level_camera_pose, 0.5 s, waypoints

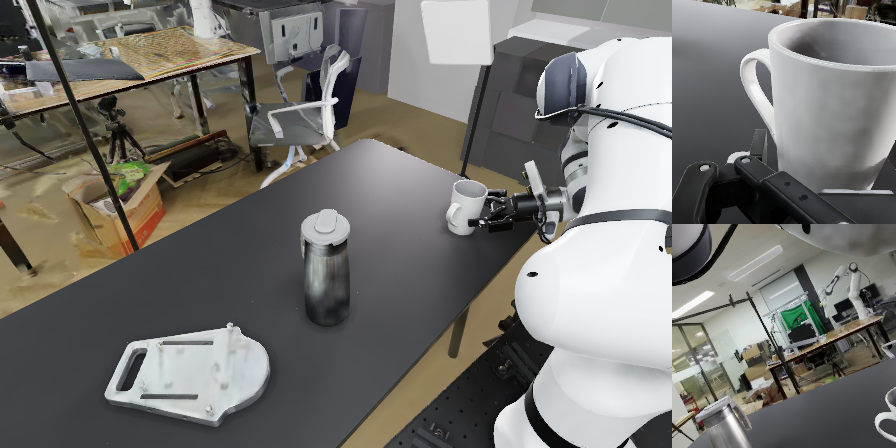R 342 632 824, -95 25 19, 19 0 98, 88. Camera 687, 0 63 77, 100 0 0
R585658456405525519519500598088

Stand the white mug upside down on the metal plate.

R583661457405527518519500598087
